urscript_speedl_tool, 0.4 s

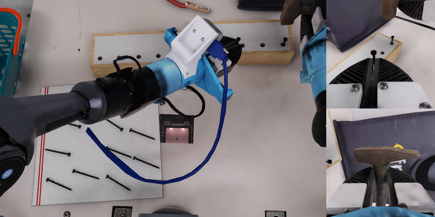R 218 554 401, 4 20 98, 8 -98 19, 19. L 83 612 362, 74 40 54, 58 1 -81, 2. Camera 708, -7 93 37, 100 7 0

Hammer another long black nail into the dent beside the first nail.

speedl(in_tool([0.000, 0.000, 0.000, 0.00, 0.00, 0.00]), a=5) # right
rq_move(255) # right
speedl(in_tool([0.004, 0.003, 0.015, 0.00, -0.01, 0.00]), a=5) # left
rq_move(255) # left
